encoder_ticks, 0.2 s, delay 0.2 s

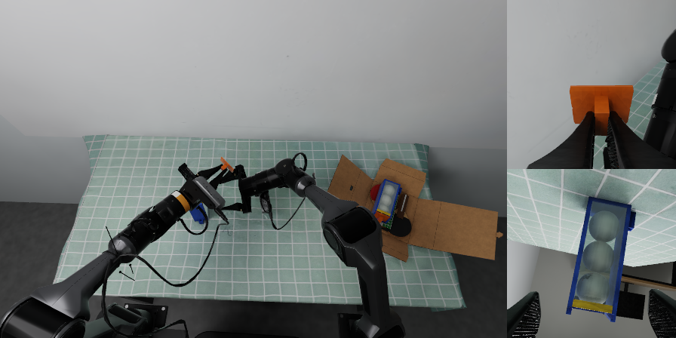R joints 29 127 -90 74 57 57, 353 95 117, -9 87 -49, -96 -21 -19, 78. L joints -18 80 -39 39 -31 -14, 355 90 265, 78 -60 -17, -62 -71 -33, 9. Camera -7 -4 911, 50 1 -87, 3 -100 0
2375,3491,1020,2892,2693,2692,78,1840,2960,1607,2495,1696,1891,9

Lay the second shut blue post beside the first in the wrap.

2409,3582,948,2890,2688,2810,78,1816,2937,1593,2444,1799,1752,0
